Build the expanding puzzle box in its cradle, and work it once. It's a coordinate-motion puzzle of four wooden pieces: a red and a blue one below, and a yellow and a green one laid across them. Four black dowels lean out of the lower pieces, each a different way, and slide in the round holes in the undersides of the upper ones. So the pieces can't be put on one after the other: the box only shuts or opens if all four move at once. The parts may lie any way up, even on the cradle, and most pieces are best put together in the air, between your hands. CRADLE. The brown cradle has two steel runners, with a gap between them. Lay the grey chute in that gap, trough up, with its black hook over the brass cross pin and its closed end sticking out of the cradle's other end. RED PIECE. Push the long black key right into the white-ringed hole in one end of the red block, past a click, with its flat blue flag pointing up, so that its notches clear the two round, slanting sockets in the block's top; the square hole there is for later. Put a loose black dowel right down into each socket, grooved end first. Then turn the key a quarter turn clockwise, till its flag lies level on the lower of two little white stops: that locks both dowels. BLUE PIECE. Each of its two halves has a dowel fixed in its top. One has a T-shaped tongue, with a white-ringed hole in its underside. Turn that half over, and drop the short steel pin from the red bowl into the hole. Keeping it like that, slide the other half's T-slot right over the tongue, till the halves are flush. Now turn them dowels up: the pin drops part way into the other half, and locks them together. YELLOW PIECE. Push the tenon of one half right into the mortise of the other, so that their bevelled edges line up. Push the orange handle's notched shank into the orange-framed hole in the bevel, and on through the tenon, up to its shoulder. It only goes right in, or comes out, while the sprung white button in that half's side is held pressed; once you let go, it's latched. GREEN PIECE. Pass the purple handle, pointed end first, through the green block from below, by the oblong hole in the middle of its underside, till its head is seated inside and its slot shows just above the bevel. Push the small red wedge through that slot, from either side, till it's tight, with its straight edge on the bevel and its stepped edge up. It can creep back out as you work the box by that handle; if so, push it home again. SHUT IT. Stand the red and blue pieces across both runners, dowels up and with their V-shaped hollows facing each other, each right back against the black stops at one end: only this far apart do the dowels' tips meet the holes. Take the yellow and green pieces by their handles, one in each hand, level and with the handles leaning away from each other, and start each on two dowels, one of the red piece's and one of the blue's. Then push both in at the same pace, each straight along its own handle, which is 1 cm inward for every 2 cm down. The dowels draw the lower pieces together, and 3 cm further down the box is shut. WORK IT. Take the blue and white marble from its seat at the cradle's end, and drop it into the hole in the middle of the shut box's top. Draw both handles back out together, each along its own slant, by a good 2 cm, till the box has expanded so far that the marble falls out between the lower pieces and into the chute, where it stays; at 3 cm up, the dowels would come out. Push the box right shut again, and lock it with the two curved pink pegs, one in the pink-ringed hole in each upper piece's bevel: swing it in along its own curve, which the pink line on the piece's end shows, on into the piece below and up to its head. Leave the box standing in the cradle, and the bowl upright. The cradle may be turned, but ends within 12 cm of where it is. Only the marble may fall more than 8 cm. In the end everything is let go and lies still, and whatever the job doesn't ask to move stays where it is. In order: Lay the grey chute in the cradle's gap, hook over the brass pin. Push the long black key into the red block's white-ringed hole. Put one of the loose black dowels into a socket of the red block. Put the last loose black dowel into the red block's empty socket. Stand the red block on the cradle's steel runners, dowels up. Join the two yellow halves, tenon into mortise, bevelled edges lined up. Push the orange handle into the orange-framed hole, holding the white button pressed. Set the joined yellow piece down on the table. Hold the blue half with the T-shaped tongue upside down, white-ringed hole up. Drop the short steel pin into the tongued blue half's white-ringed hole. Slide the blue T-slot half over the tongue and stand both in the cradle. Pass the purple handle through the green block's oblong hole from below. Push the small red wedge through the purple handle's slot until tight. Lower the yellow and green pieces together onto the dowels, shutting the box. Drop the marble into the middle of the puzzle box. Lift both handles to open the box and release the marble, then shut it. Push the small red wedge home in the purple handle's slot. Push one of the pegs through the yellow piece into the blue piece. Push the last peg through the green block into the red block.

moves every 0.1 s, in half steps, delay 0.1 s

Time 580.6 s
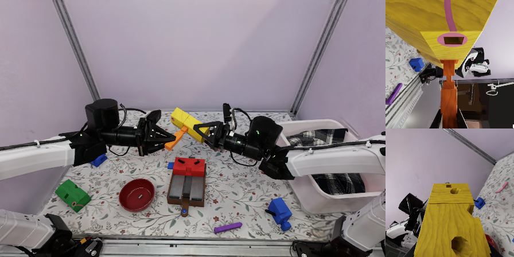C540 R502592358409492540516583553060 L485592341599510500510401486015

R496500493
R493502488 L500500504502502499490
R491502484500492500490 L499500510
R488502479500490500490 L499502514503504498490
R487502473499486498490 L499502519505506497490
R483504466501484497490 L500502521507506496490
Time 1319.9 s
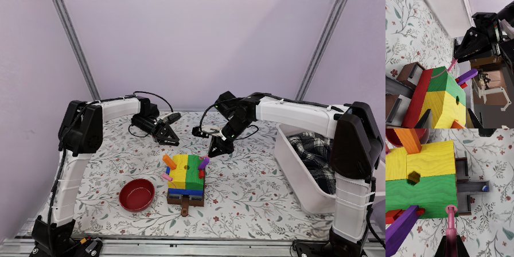C540 R513628362448586495508510599012 L483625374587525457506409459040

R495512503499496498490
R494516501498496492490
R491516500499496489490
R491516500498496485490
R491516500500496484490
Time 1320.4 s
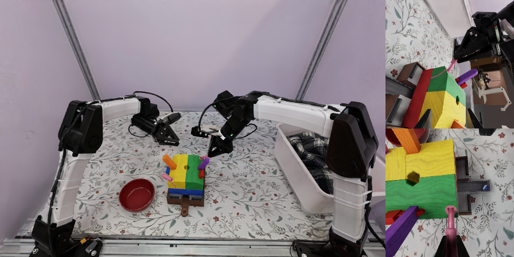C540 R512628362451587494508512599012 L483625374587525457506409459040

R490516499500496484490
R491516500500498484490
R491516500500498484490
R491516500500498484490
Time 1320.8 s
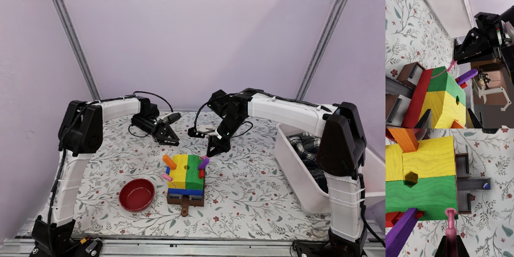C540 R511629363457590493508511599012 L483625374587525457506409459040

R491516500500498484490
R491516500500500484490
R491516500498500485490
R493516499498500485490
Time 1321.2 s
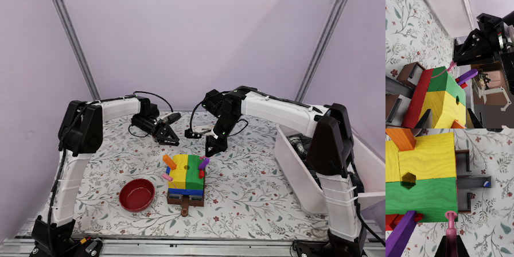C540 R510629363463593493507510599012 L483625374587525457506409459040

R493516499498500485490
R493516499497500483490
R493518499497500483490
R491518500497500483490
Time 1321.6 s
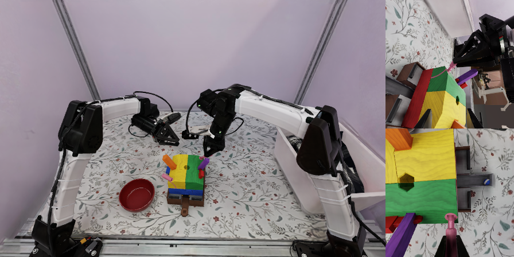C540 R509629363471595493508510599012 L483625374587525457506409459040

R491520500500500484490
R491520500499502482490
R491522500499502482490
R493522499499502487490
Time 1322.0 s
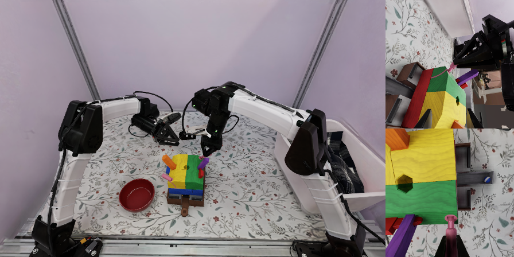C540 R508629363477597492509510599012 L483625374587525457506409459040

R496522497500500491490
R497514499
R497514499
R497514499
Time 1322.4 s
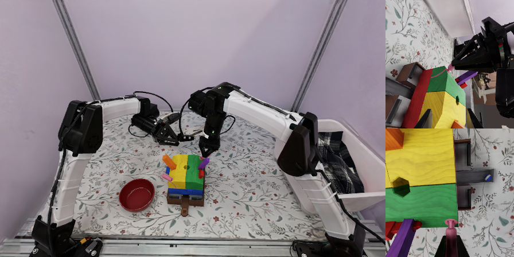C540 R508630363481598493509509599012 L483625374587525457506409459040

R497514499
R497514499
R497514499
R500516500497500495490
R504520500497500490490
R507524501493500488490
R511526503492502486490
R517530502492502486490
R521534500492502486490
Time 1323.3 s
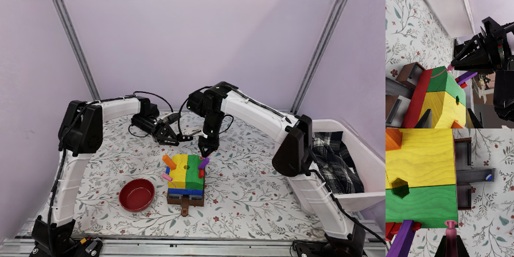C540 R508630363483598491509510599012 L483625374587525457506409459040

R524538498492504486490
R527540499492504486490
R531544494493504483490
R533546493493504479490
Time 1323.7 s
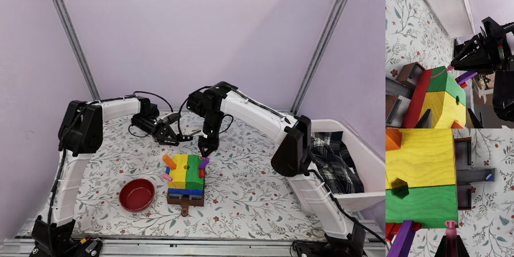C540 R508630363483598491509510599012 L483625374587525457506409459040

R536552491494504476490
R536552491492502477490
R540556489492502473490
R500500500500500500490
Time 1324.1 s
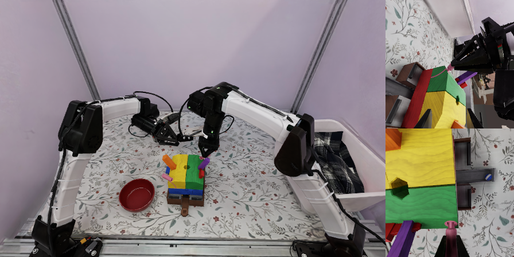C540 R508630363482598492510510599012 L483625374587525457506409459040

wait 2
R504504500
R504504500
R502504499
R500506500500500500490
R497508499
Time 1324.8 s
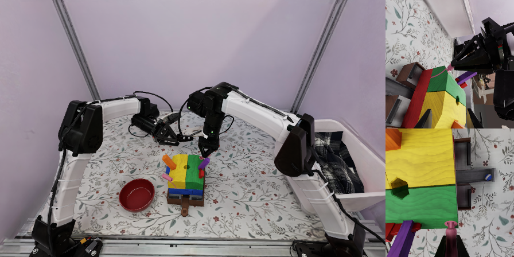C540 R508630363483598492510509599012 L483625374587525457506409459041

R495508498
R493510499499500503490
R490512499500500504490
R489512501500500509490
R489514504500500512490
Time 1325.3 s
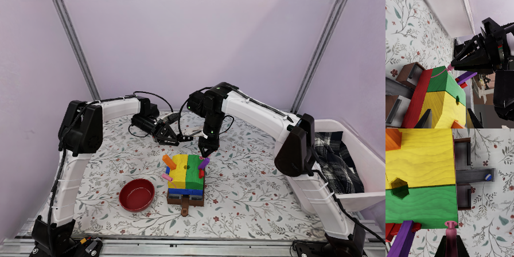C540 R508630363482598493510509599012 L483625374587525457506409459041

R483514503500500512490
R478516501499498510490
R473516501499498510490
R469518501498498508490
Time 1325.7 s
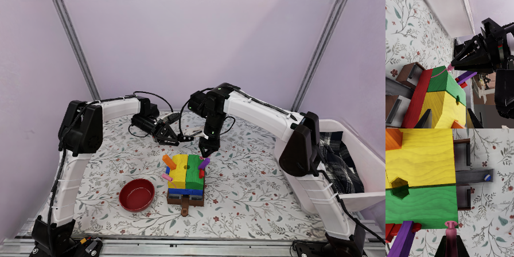C540 R508630363481598494510508599012 L483625374587525457506409459041

R500500500500500500490
hold
hold
hold
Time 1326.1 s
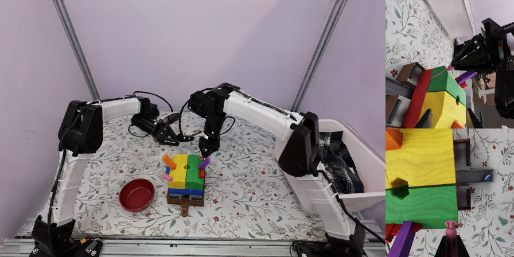C540 R508630363481598494510508599012 L483625374587525457506409459041

R496502497499500498490
R493504495500498496490
R493504495499498494490
R491506496501498493490
R491506496499500494490
R491508496499500494490
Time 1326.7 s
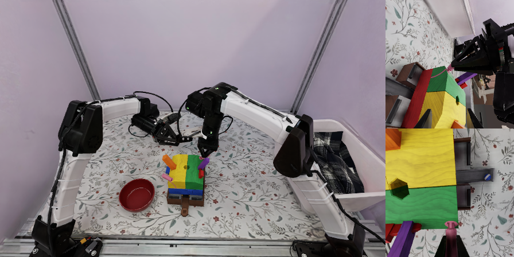C540 R507630363484599494509508599012 L483625374587525457506409459041

R491508496499500494490
R491508496499500494490
R489510497499500494490
R491510496501500497490
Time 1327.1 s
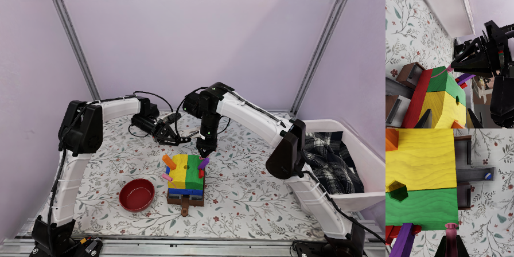C540 R507630363488599494509507599012 L483625374587525457506409459041

R493510495
R493510495
R494510497
R494510497
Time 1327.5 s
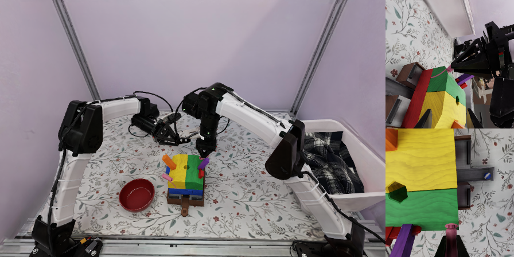C540 R507630363489599495509506599012 L483625374587525457506409459041

R494510497
R494510497
R494510497
R494510497
R494510497498500501514
R494510497498500501512
R494510497498500501511
R501508497
R510504501
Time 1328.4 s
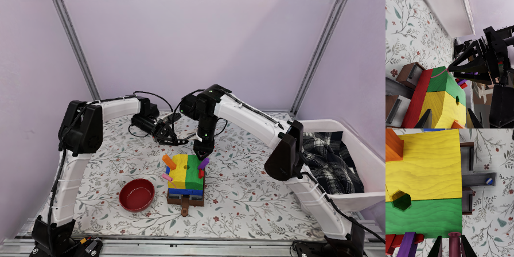C540 R504632362488599496508505600023 L483625374587525457506409459041

R513500502
R513498502
R513498502
R511496503
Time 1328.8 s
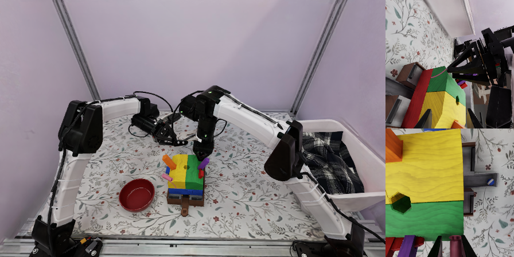C540 R504632362488599495508506600023 L483625374587525457506409459041

R513496502
R513496502
R513496502
R513496502
R513496502
R513496502
R513496502
R513496502
R513496502
R513496502
R513496502
R513496502
R513496502
R513496502
R513496502
R513496502
R513496502
R513496502
R513496502
R513496502
R513496502
R513496502
R514496504 L497498499503500501500
R514494504498502501500 L495496498505500502500
R518488504499502510500 L485490497513498502515
R520484503500502516500 L476484495523498503515
R525472504501502527500 L463472491533496507510
R522456511505502538500 L456460495545496507500
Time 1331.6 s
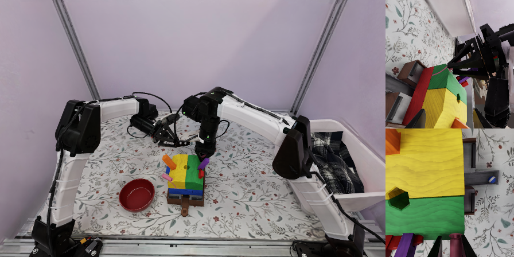C540 R506633361486599495509507599023 L481625373587527458507410457055

R527434515508500548511 L449456494552494507500
R530412520512500558511 L445460496556494510500
R532394528515500560528 L448472497553494509500
R530392529518498556522 L457480501549496509500
